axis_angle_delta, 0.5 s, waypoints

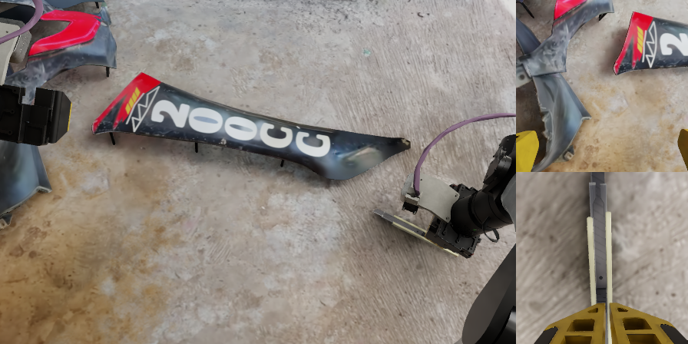R 279 -350 31, 12 17 -98, 87 -50 2, 3. L 373 246 248, 49 -16 -85, -22 -97 6, 93. Camera 4 11 856, 42 -9 -91, -4 -100 8

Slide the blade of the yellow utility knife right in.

right position: -0.3 0.1 -2.0; rotation: 0.70 0.62 -0.36 1.4; gripper: 0.4
left position: 0.0 0.0 0.0; gripper: 9.3
